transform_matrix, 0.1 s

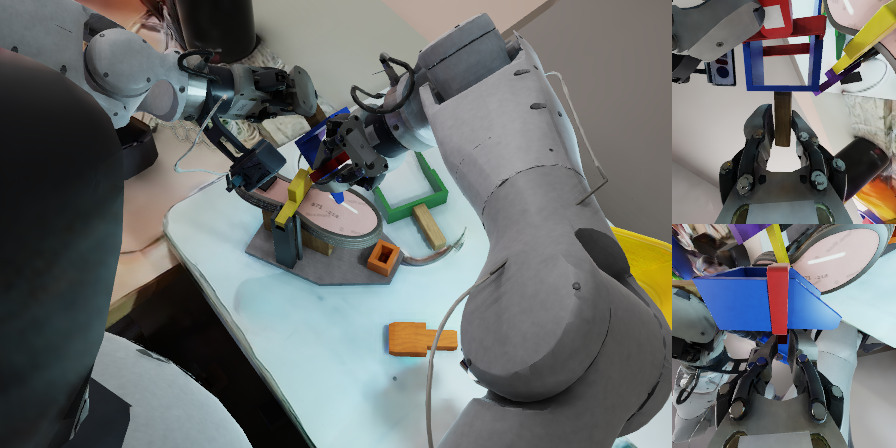R 459 59 273, -20 59 -79, -29 -80 -53, 12. L 532 129 286, 68 -56 -47, -15 52 -84, 22. Camera 16 -229 986, 46 28 -84, 52 -85 0
right matrix: 0.938 -0.285 -0.197 0.459 -0.121 -0.801 0.587 0.059 -0.325 -0.526 -0.786 0.273; gripper: 0.012
left matrix: -0.720 -0.151 0.678 0.532 -0.639 0.525 -0.562 0.129 -0.271 -0.838 -0.474 0.286; gripper: 0.022

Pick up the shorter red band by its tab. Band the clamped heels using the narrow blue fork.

right gripper: 0.000
left matrix: -0.720 -0.151 0.677 0.532 -0.639 0.525 -0.563 0.129 -0.271 -0.838 -0.474 0.286; gripper: 0.000
